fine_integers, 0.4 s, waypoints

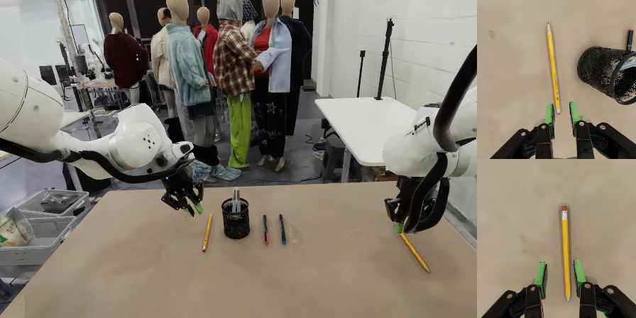R 480 -479 51, 0 2 -100, 1 -100 -2, 31. L 525 110 94, 0 -35 -94, 0 -94 35, 19. Camera -148 -82 579, 90 7 -43, 5 -100 -7
48028,-47903,5144,-31238,-86,-75,3108,52510,10952,9433,27823,36,49,1896

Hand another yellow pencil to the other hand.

48142,-49106,4766,-31397,-76,-14,3077,52439,11514,11106,27874,58,14,1864
